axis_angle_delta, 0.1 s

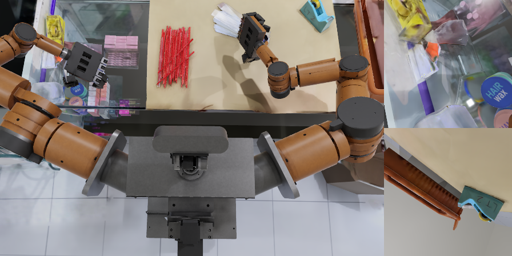R 544 -324 76, 24 -83 -50, -97 -18 -18, 28, tips -97 -78 145, -96 -114 149, -63 -118 143, -38 -90 41, -19 -109 34. L 337 488 41, 0 55 -83, 39 -76 -51, 70, tips -94 69 153, -115 139 152, -90 157 148, -36 90 43, -19 109 34. Camera -146 -6 1270, 22 1 -98, 1 -100 0

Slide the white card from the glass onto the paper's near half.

right position: 0.0 0.0 0.0; gripper: 2.6; thumb: 0.1 0.0 0.0; index: 0.0 0.0 0.0; middle: 0.0 0.0 0.0; ring: 0.0 0.0 0.0; little: 0.0 0.0 0.0
left position: 0.1 0.2 0.7; gripper: 7.0; thumb: 0.0 0.0 0.0; index: 0.0 0.0 0.1; middle: -0.1 0.1 0.0; ring: 0.0 0.0 0.0; little: 0.0 0.0 0.0
